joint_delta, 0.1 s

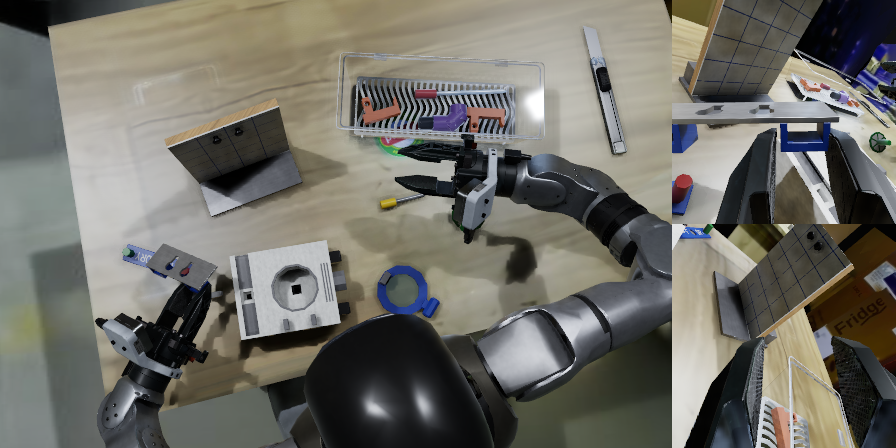R joints 4 -77 19 1 16 -56 9, 244 -153 138, 58 81 -9, 59 -34 73, 36. L joints 10 35 24 -21 -52 39 -57, 233 146 109, 60 -80 -6, -67 -54 50, 24. Camera 100 19 931, 15 -8 -99, -46 -89 0

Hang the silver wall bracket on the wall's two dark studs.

R516536480451446538436501 L453515496527457536484476
